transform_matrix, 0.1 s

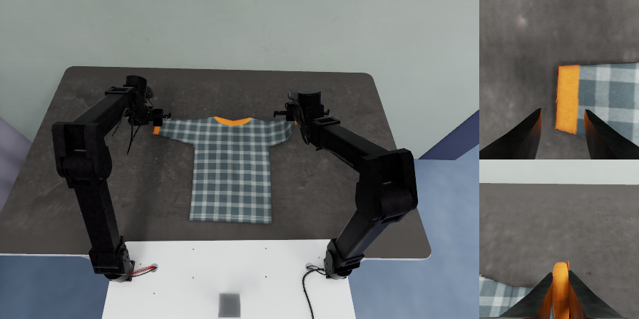R 491 -224 140, 82 1 -58, 0 -100 -1, 12. L 496 285 50, 36 -1 -93, -4 -100 -1, 35. Camera -98 -17 832, 49 -2 -87, -1 -100 1
right matrix: 0.577 0.004 0.816 0.491 -0.010 -1.000 0.012 -0.224 0.816 -0.015 -0.577 0.140; gripper: 0.012
left matrix: 0.930 -0.041 0.364 0.496 -0.041 -0.999 -0.010 0.285 0.364 -0.006 -0.931 0.050; gripper: 0.035

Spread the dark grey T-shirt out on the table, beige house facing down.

right matrix: 0.590 -0.017 0.807 0.488 -0.017 -1.000 -0.008 -0.208 0.807 -0.009 -0.590 0.162; gripper: 0.000
left matrix: 0.880 -0.033 0.474 0.492 -0.035 -0.999 -0.006 0.284 0.474 -0.011 -0.880 0.055; gripper: 0.036
